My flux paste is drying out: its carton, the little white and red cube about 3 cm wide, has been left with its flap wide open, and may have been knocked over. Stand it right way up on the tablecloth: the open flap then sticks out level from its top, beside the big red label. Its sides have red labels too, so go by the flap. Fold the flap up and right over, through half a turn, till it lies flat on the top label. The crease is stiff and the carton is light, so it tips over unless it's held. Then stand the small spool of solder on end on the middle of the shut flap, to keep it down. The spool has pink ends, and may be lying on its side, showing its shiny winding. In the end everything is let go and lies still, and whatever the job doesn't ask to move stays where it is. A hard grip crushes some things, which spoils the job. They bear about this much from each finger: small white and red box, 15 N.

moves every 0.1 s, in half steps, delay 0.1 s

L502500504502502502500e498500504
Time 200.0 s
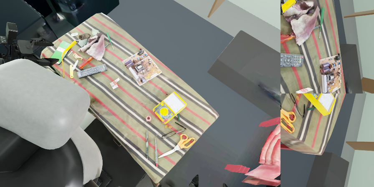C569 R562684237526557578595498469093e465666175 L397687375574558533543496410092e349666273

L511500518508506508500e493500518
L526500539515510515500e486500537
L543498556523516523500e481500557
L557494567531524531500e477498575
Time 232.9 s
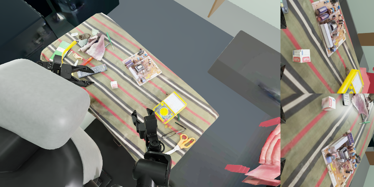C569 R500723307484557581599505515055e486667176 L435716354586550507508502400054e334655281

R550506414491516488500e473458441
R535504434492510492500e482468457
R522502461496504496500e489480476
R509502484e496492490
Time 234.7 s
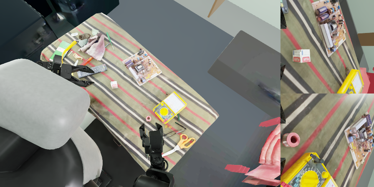C569 R508726295494562578600500508055e482662167 L435716354586550507508502400054e334655281

R498506506500502500493
R496506506500500500494
R498506506
R498506508
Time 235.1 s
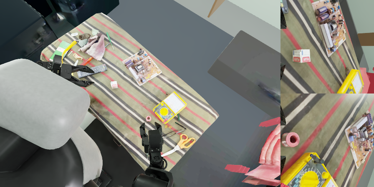C569 R508727296495562578600499507049e482662168 L435716354586550507508502400054e334655281

R498506508
R498506508
R498506506
R500504506
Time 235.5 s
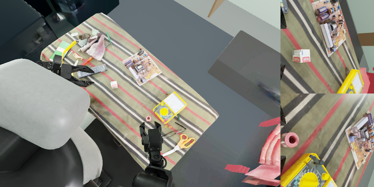C569 R508728297495562578600499507048e482663169 L435716354586550507508502400054e334655281

R498504506
R498504506
R498506506
R498506508
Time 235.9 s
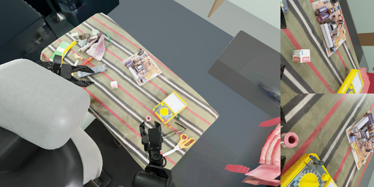C569 R508729298495562578600499507048e482664170 L435716354586550507508502400054e334655281

R498506508
R498506508
R500506508
R498504506
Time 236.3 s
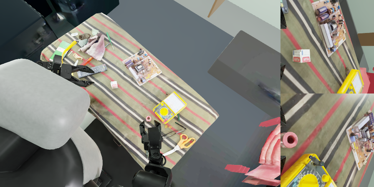C569 R508730299495562578600499507048e482665171 L435716354586550507508502400054e334655281

R498502506500500500494
R498504508500500500494
R500506508
R498506508
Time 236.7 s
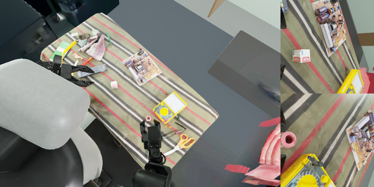C569 R508731300495562578600499507043e483665172 L435716354586550507508502400054e334655281

R498506508
R498506508
R498506506
R498504508500500502494
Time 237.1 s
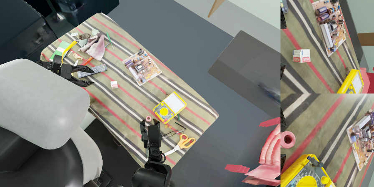C569 R507732302495562578600499507043e483666173 L435716354586550507508502400054e334655281

R498504508500500502494
R498504508500500500495
R496506506
R498504504
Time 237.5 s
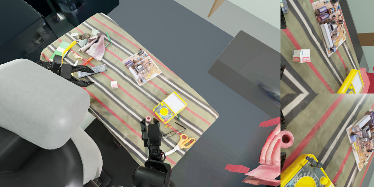C569 R507733303495562578600499507038e483667174 L435716354586550507508502400054e334655281

R498502504
hold
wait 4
R500500500500500500494
R500500500500500500494
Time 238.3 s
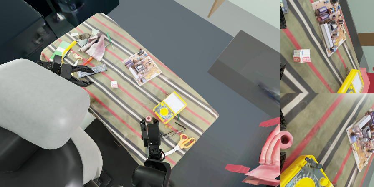C569 R507733303495562578600499507036e483667175 L435716354586550507508502400054e334655281

R500500500500500500489
R500500500500500500489
R500500500500500500489
R500500500500500500491
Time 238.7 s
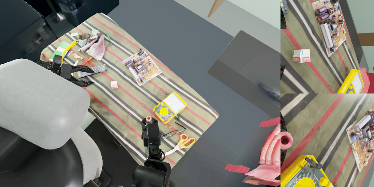C569 R507733303495562578600499507027e483667175 L435716354586550507508502400054e334655281

R500500500500500500494
R500500500500500500494
R500484500500500500504
R500466500
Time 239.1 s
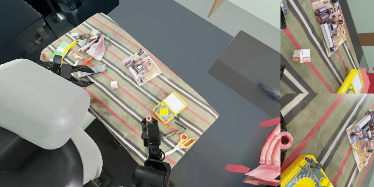C569 R507733303495563578600499507026e483667175 L435716354586550507508502400054e334655281

R500452502
R500452500
R500472500
R498488500
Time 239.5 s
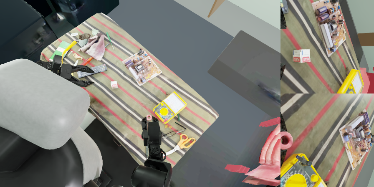C569 R507725303495562578600499507026e483667174 L435716354586550507508502400054e334655281

hold
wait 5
R496498508500500502500e504504506
R484496533504500506500e509512520
R465488568508500508500e518524541
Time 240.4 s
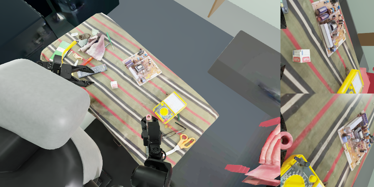C569 R506724305494561579600501507026e485668176 L435716354586550507508502400054e334655281

R444484595511498512500e525532561
R425476616513494513500e534536579
R410474624511490512500e540534594
R396472623506486508500e547530606
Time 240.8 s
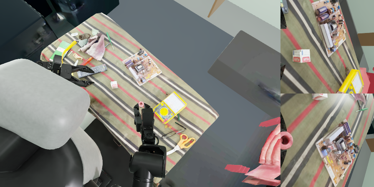C569 R492721326487555582599509509026e491673190 L435716354586550507508502400054e334655281

R387472613504482504500e551520612
R388476597502480498500e551510612
R395488577498480492500e551500608
R409496558495480488500e549490602
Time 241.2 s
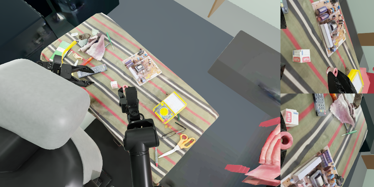C569 R470718345477555580597510521026e500676210 L435716354586550507508502400054e334655281

R428506541493480484500e544484592
R451510528493484484500e536482576
R469510517495488486500e527482555
R484508509498492490500e518488533
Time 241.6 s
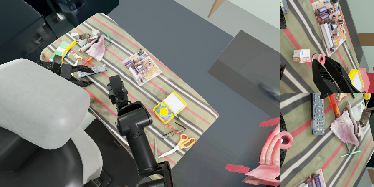C569 R459719351474561575595502531026e507673224 L435716354586550507508502400054e334655281

R494504504e507494516
hold
hold
hold
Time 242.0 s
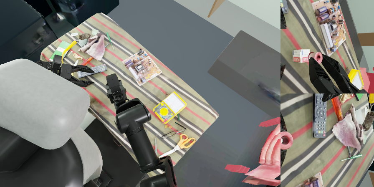C569 R458720351474562574594500533026e509672227 L435716354586550507508502400054e334655281

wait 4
R500504500
R498508500
R498510500
R496510500
R498510498
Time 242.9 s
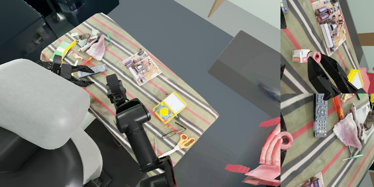C569 R459721351475562574594499533026e508672227 L435716354586550507508502400054e334655281

R496508498
R498508498
R498510498
R498508498
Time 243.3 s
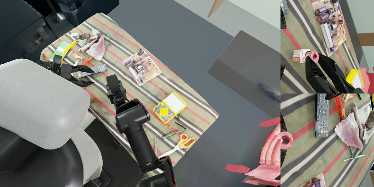C569 R458723351474562574594500533026e508672227 L435716354586550507508502400054e334655281

R498510498
R498508498
R496510498
R496508498
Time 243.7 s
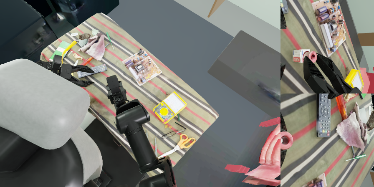C569 R458724351475562574594499533026e508672227 L435716354586550507508502400054e334655281

R496508498e508496502
R498504498e508496502
R502504498
R502502498
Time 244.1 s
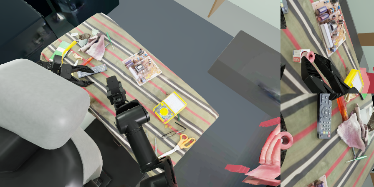C569 R458725351474562574594500533026e509672227 L435716354586550507508502400054e334655281

hold
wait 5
R502502500500500500516
R502502500500500500516
R500500498500502500513
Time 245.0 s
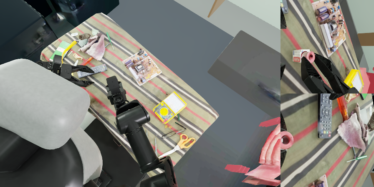C569 R458726351474562574594500533037e509672227 L435716354586550507508502400054e334655281

R498496498500500500505
R503482486
R509468474
R514454465
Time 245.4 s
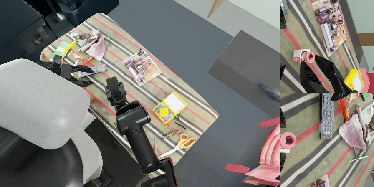C569 R459723348475562574594500533041e510672224 L435716354586550507508502400054e334655281

R512446459
R516434455
R516428453
R509452474
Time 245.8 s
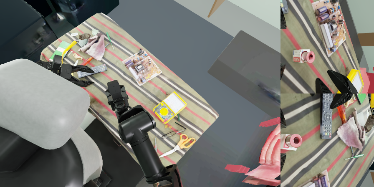C569 R463711338474562574594500533041e514670218 L435716354586550507508502400054e334655281

R502480496
hold
hold
hold
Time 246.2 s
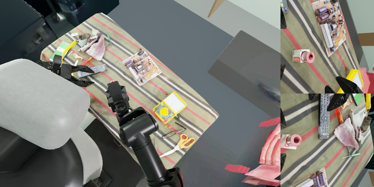C569 R463709338474562574594500533041e515669216 L435716354586550507508502400054e334655281

hold
hold
hold
hold
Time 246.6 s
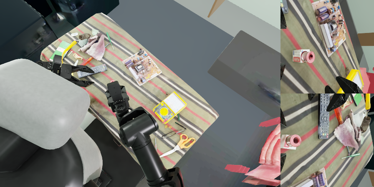C569 R462709338474562574594500533041e515669217 L435716354586550507508502400054e334655281

hold
hold
hold
hold
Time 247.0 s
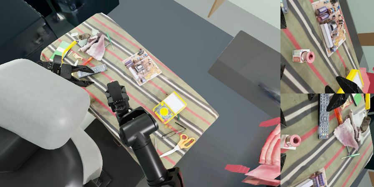C569 R462709338474562574594500533041e515669217 L435716354586550507508502400054e334655281

hold
hold
hold
hold
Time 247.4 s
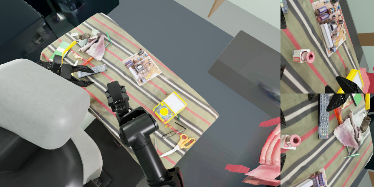C569 R462709338474562574594500533041e515669217 L435716354586550507508502400054e334655281

done
